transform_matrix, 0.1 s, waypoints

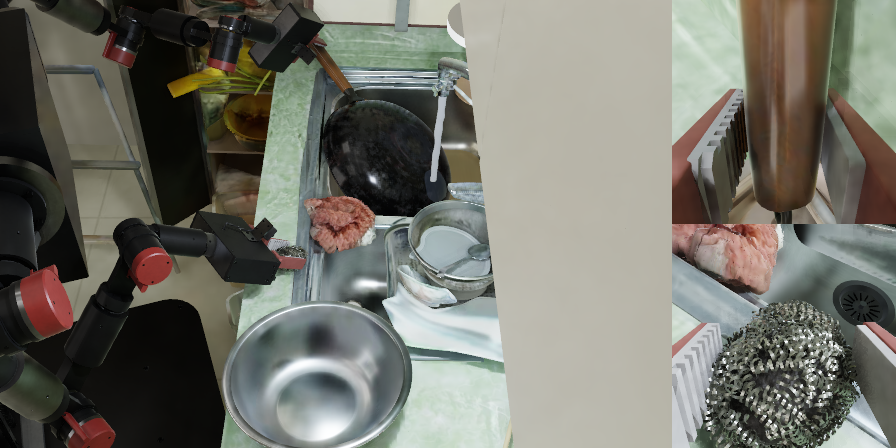R 395 -139 31, 82 13 -56, 24 -96 13, 47. L 613 419 33, 68 42 -60, -67 3 -74, 24. Camera 182 -1050 1076, 21 66 -72, 95 -31 0
right matrix: 0.520 0.239 0.820 0.395 0.240 -0.962 0.128 -0.139 0.820 0.130 -0.558 0.031; gripper: 0.047
left matrix: 0.289 -0.672 0.681 0.613 -0.908 0.034 0.419 0.419 -0.305 -0.739 -0.600 0.033; gripper: 0.024

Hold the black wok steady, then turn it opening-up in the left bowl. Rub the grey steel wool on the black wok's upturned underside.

right matrix: 0.518 0.241 0.821 0.408 0.236 -0.963 0.133 -0.132 0.822 0.125 -0.555 0.051; gripper: 0.032
left matrix: 0.293 -0.668 0.684 0.613 -0.905 0.037 0.423 0.419 -0.308 -0.743 -0.594 0.033; gripper: 0.000
